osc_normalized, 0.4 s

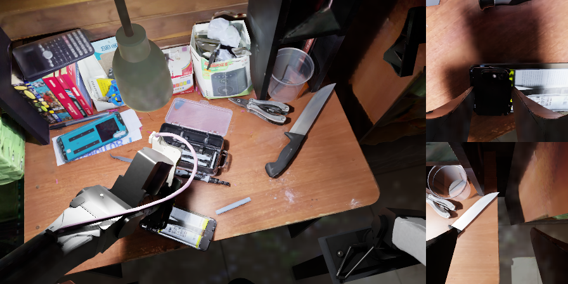R 276 -360 300, 82 -1 -57, -3 -100 -1, 87. L 177 136 33, 36 -25 -90, -55 -83 1, 43. Camera -23 57 762, 40 -9 -91, -22 -98 0

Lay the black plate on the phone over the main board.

[0.000, 0.000, 0.000, 0.000, 0.000, 0.000, -1.00, -0.002, 0.003, 0.002, 0.004, -0.007, 0.000, 0.28]
